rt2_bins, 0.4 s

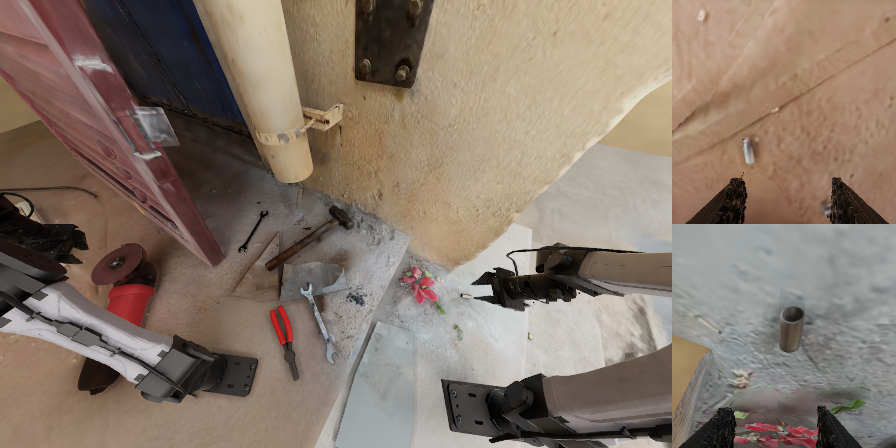R 261 -377 249, 16 40 -90, -99 7 -14, 40. L 220 780 402, 4 30 -95, 97 23 11, 41. Camera 55 1 849, 58 10 -81, 10 -99 -5

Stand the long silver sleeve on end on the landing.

0 128 128 128 128 128 128 145 127 127 111 125 130 132 146
